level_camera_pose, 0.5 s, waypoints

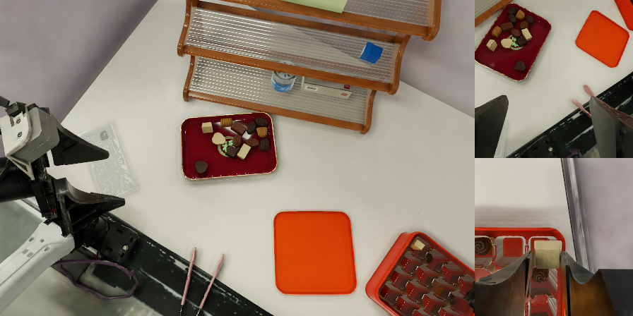R 504 660 -88, 57 67 48, 76 -20 -62, 27. L -193 442 96, 84 44 33, 46 -24 -86, 86. Camera 761, 0 96 27, 100 0 0
R626665228557567548576480438027 L452610274584544533546476414086

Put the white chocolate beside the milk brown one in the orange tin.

R626670228557568547575480437020 L452610274584544532546476414086
